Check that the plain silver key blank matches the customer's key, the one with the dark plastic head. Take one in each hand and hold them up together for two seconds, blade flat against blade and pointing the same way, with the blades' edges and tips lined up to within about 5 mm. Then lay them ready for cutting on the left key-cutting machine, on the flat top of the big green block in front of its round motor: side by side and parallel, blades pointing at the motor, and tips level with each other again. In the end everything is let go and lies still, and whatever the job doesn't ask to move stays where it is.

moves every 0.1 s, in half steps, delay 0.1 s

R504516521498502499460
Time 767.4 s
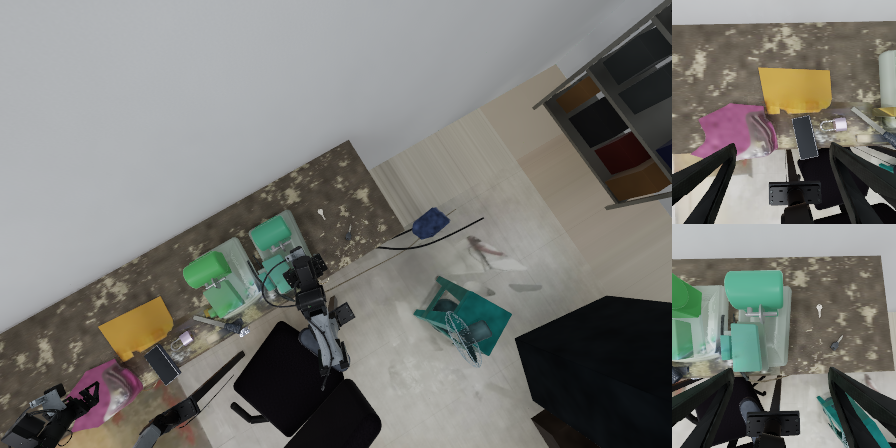C582 R466776253475587543587501549098 L275778141478589540587500549098

R506532541495504497460
R508552558490506497475
R513562565489506496493
R514560564490506497500
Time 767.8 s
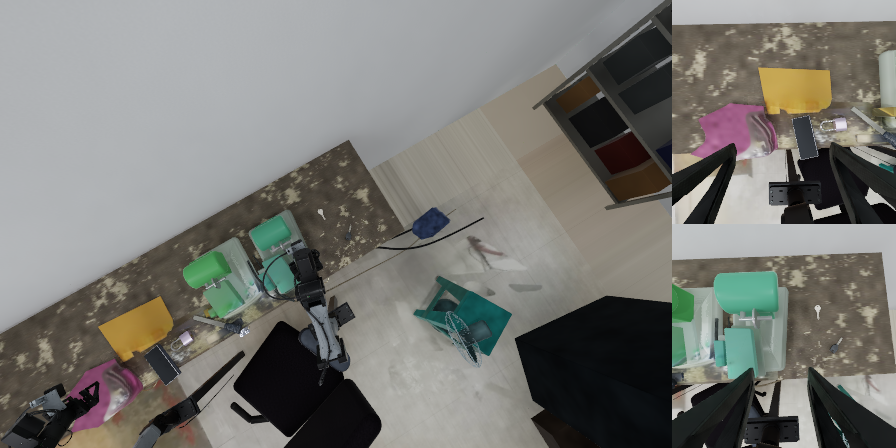C582 R467781260477588542588501547054 L275778141478589540587500549098

R513558561490504497500
R513558561490504497500
R513558561490504497500
R513560561490506497500
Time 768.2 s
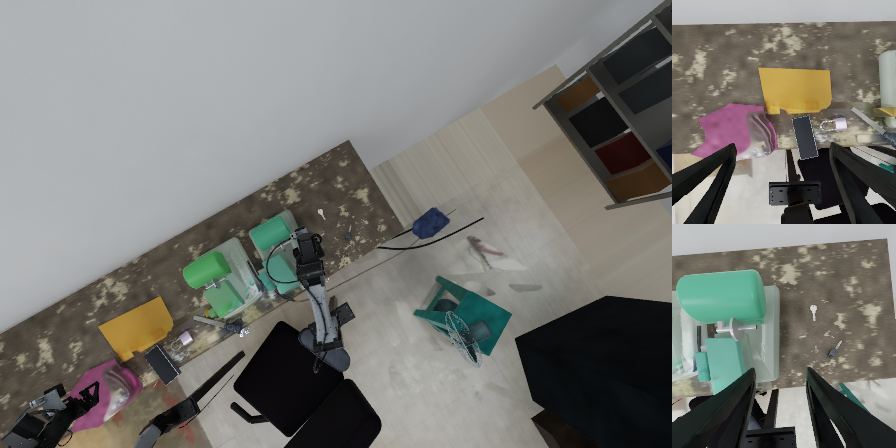C582 R469790271480590538590501544053 L275778141478589540587500549098

R513558561492506498500
R515556562493506496500
R516554565493506496500
R515552566493506496500
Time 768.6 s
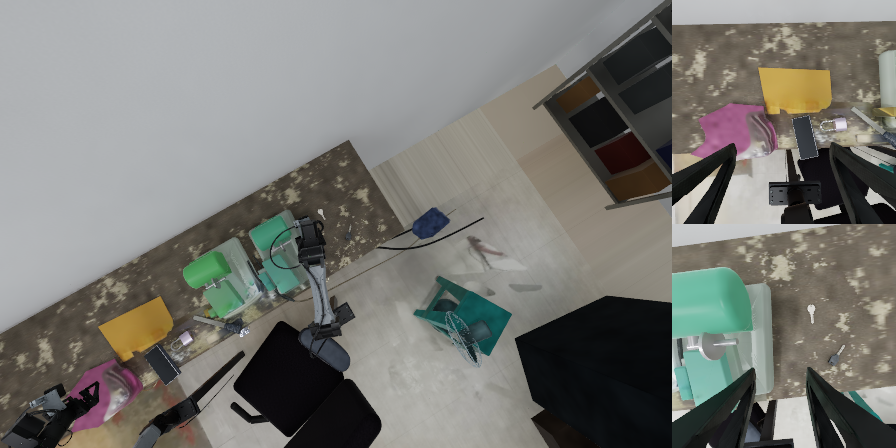C582 R470802281483593533591503540053 L275778141478589540587500549098

R516544572498508496500
R516540572500508496500
R518542573499508495500
R518542573499508495500
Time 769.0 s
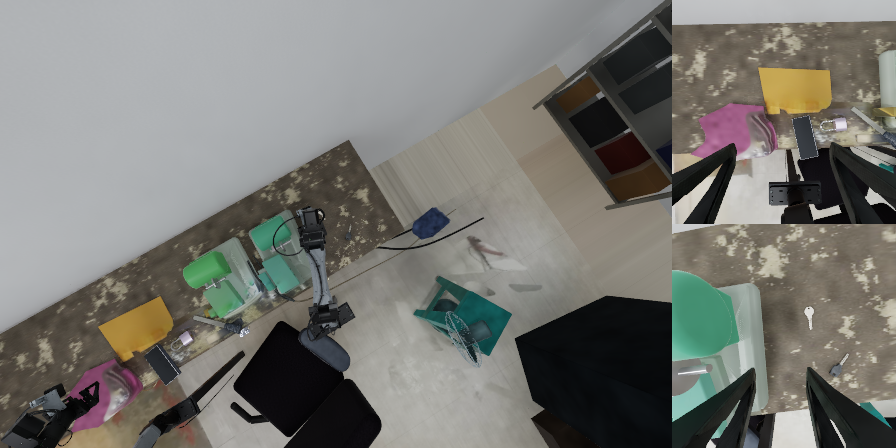C582 R471812291485595528592504538053 L275778141478589540587500549098

R519548574499510495500
R520550572499510495500
R520548569499510495500
R520552569499512495500
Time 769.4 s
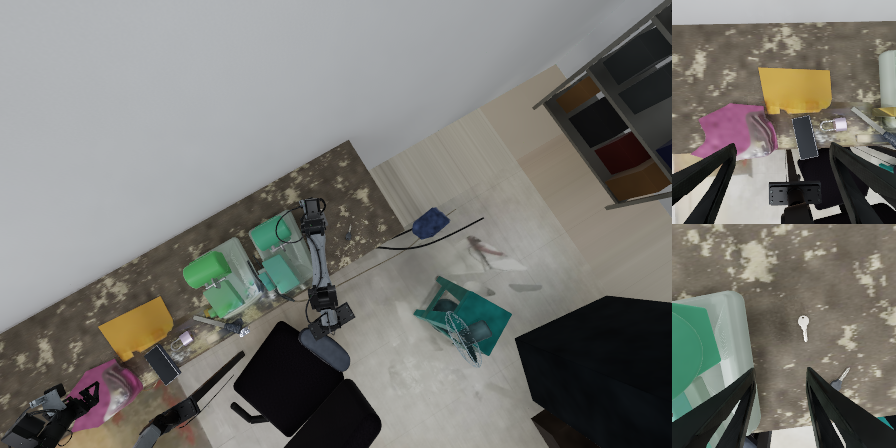C582 R473824302488596523594503535053 L275778141478589540587500549098

R519554567499512495500
R520556565496512495500
R517534547500510496500
R516532537500510496500
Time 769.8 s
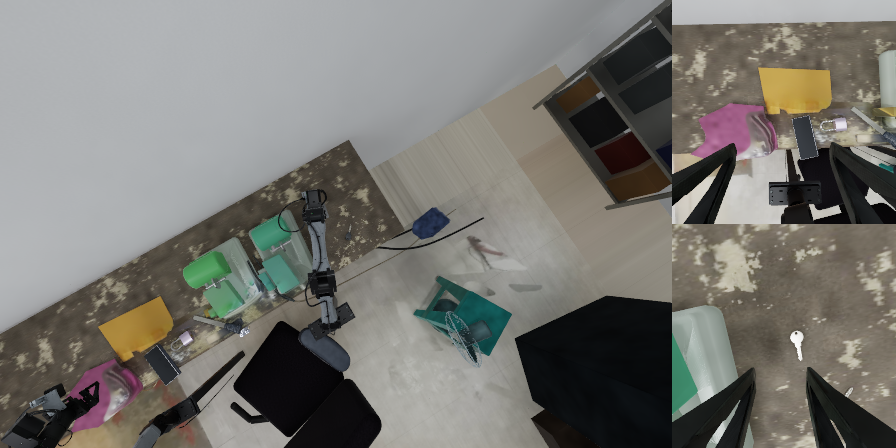C582 R474834310491597520595503532053 L275778141478589540587500549098

R515528534500508496500
R514532536500508496500
R515536530498508496500
R515528522498508496500
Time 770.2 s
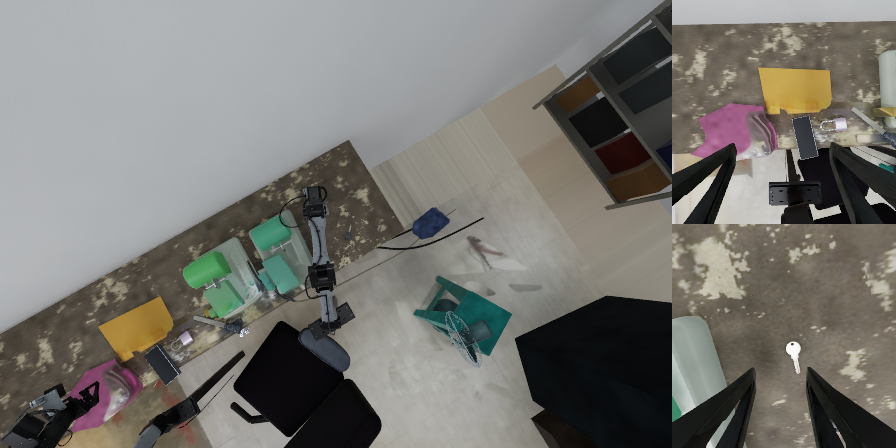C582 R474839314492598520595502530053 L275778141478589540587500549098

R514518520499508497500
R514514515499508497500
R514514513499508497500
R514518513500506496500
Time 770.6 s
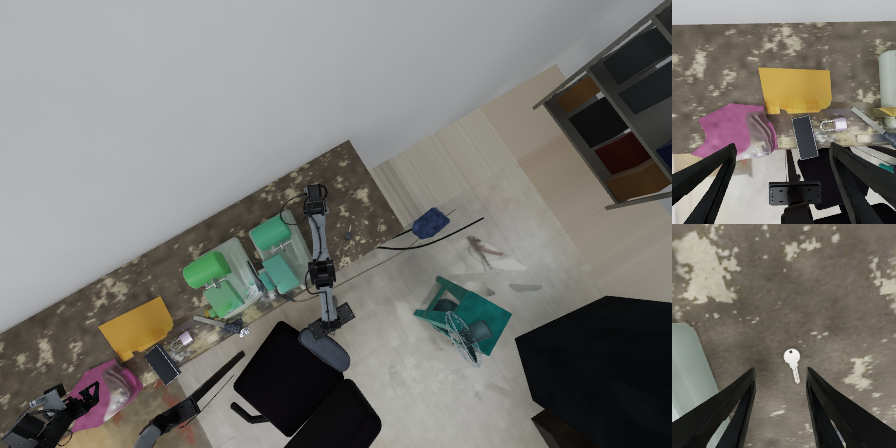C582 R474842316492598518596502529053 L275778141478589540587500549098

R514520513500506496500
R514520513500506496500
R511516513501506498500
R511510513501506498500
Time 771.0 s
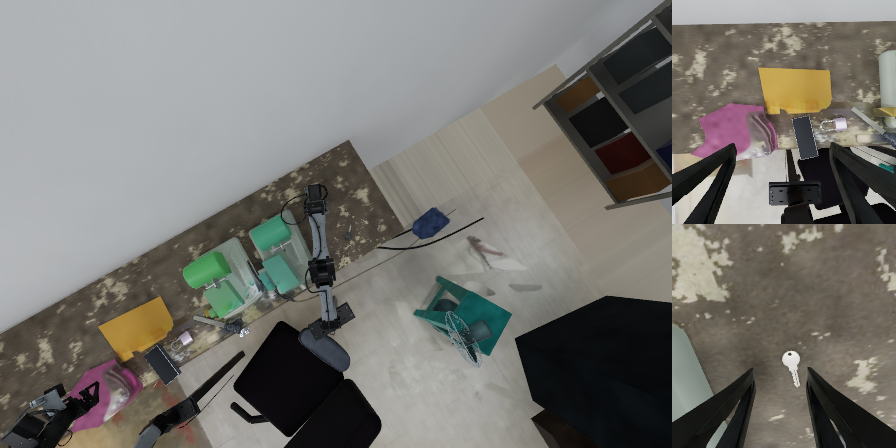C582 R475845316493598517596502528053 L275778141478589540587500549098

R511504513504506498500
R511500513504504498500
R510500511
R511500509
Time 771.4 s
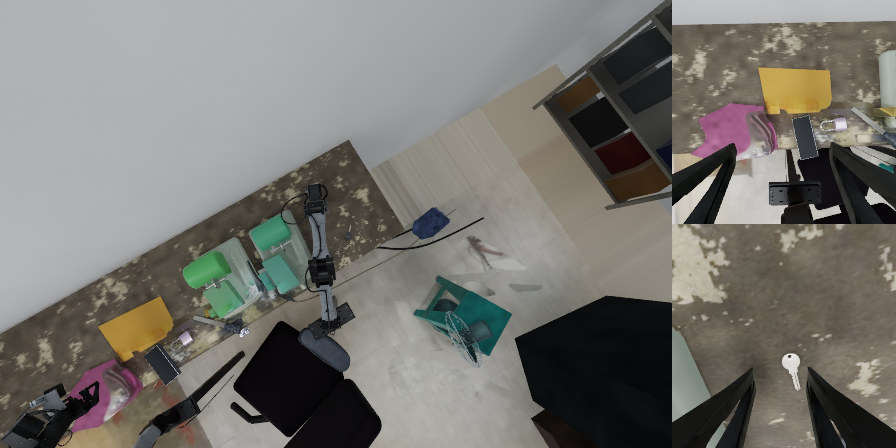C582 R475846316494598517596502527053 L275778141478589540587500549098

R510500511
R507500508
R504502505
hold
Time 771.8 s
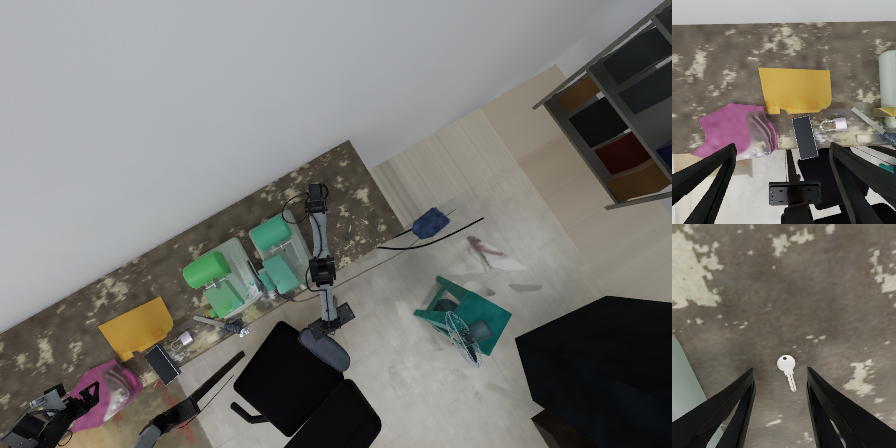C582 R476846317495598518597500526053 L275778141478589540587500549098

hold
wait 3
R504502498
R510506494
R511512490
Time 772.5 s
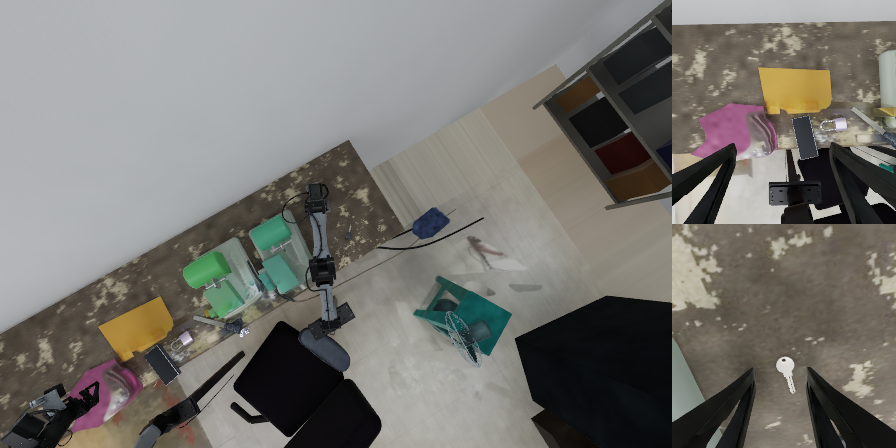C582 R476846318495598519597500526053 L275778141478589540587500549098

R508520482
R504524481
R501524482
R501516482
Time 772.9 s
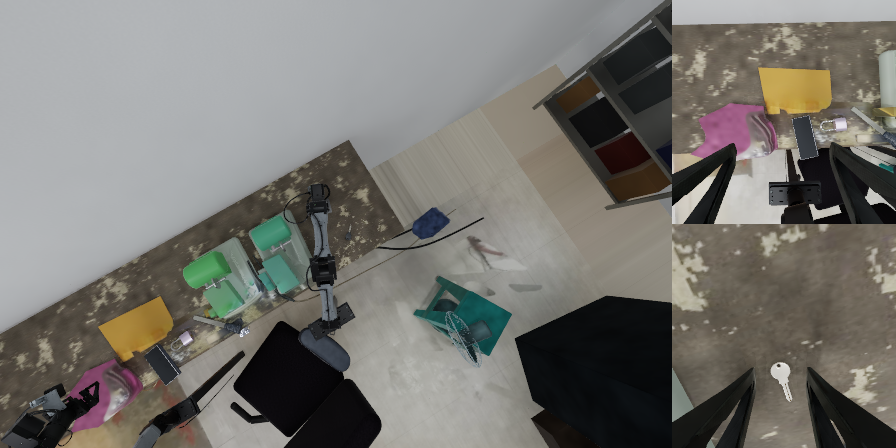C582 R478849319495598520597500525053 L275778141478589540587500549098

R499516481
R500518484
R500516484
R501516482
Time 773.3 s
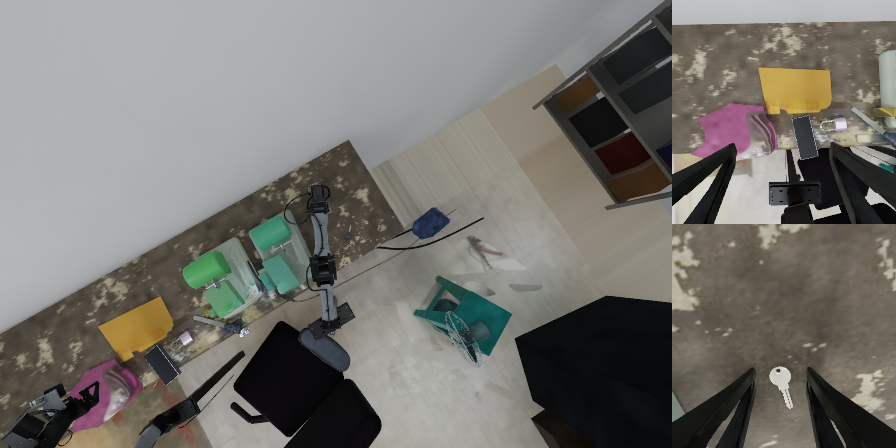C582 R478851319495598520597500525053 L275778141478589540587500549098

R501520482
R499522481495498501500
R499520481495498501500
R499518481493498500500
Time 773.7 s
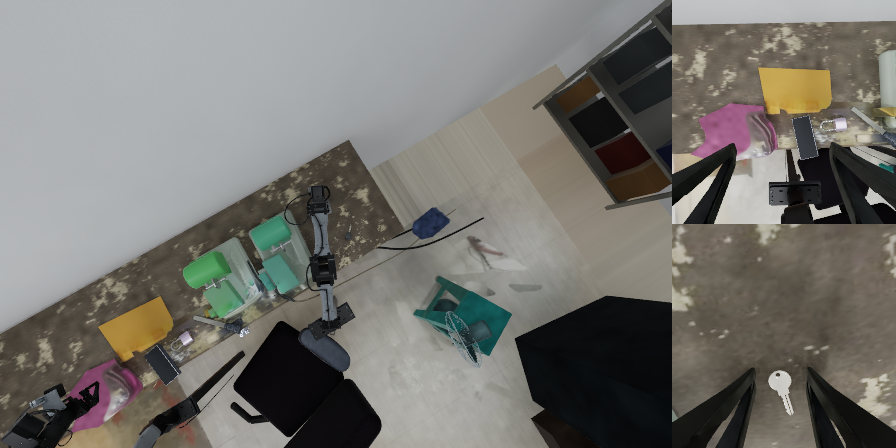C582 R478853319495598521597500525053 L275778141478589540587500549098

R499516481493498500500
R499514481493498500500
R499516481493498500500
R499516481493498500500
R499514481493498500500
R500512484
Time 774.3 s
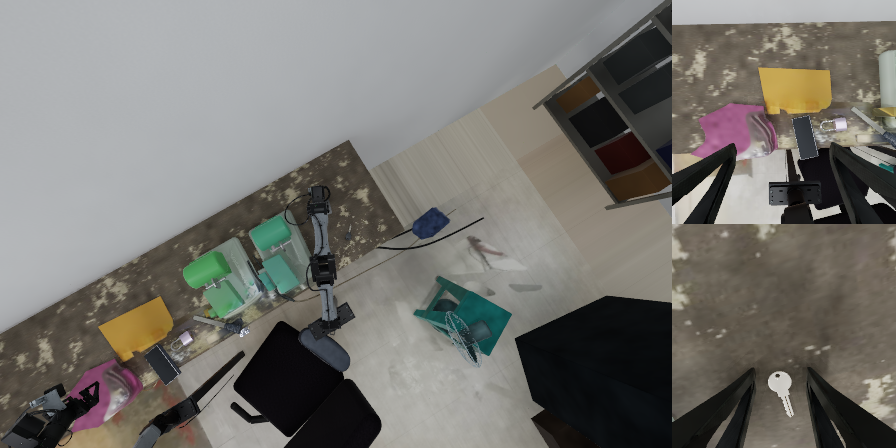C582 R478854318495598520597500525053 L275778141478589540587500549098

R498508487
R500508488
R500508488
R500508488
R499508490
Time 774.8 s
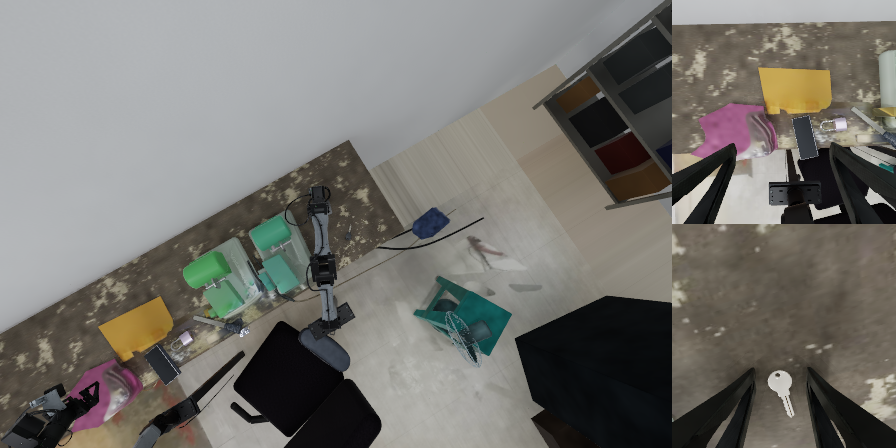C582 R478854318495598520597500525053 L275778141478589540587500549098

R499508490
R500508493
R500508493
R500508493
R500508493
R500508493
R500508493
R500508493
R500508493
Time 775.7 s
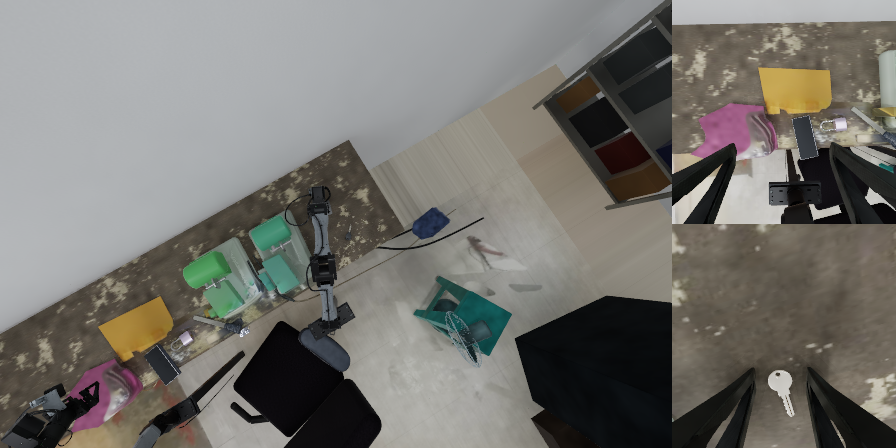C582 R478854318495598520597500525053 L275778141478589540587500549098

R500508493
R499508495
R500500493
R498494492
R498492487
R500490484
R498494487
R499498495
